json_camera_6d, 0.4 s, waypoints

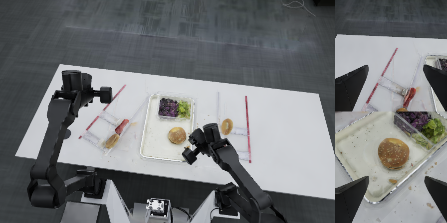R 116 144 930, -41 -3 91, 74 -60 31, 85. L -302 -91 833, 5 -34 94, 100 7 -3, 86. Camera 999, 2 -46 -89
{"right": {"position": [0.116, 0.144, 0.930], "rotation": [-0.534, -0.801, -0.271, 0.737, -0.598, 0.315], "gripper": 0.085}, "left": {"position": [-0.302, -0.091, 0.833], "rotation": [0.057, -0.937, -0.346, 0.997, 0.070, -0.026], "gripper": 0.086}}

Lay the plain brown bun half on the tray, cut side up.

{"right": {"position": [0.131, 0.145, 0.898], "rotation": [-0.562, -0.799, -0.216, 0.737, -0.602, 0.308], "gripper": 0.086}, "left": {"position": [-0.302, -0.091, 0.833], "rotation": [0.057, -0.936, -0.347, 0.997, 0.070, -0.026], "gripper": 0.086}}
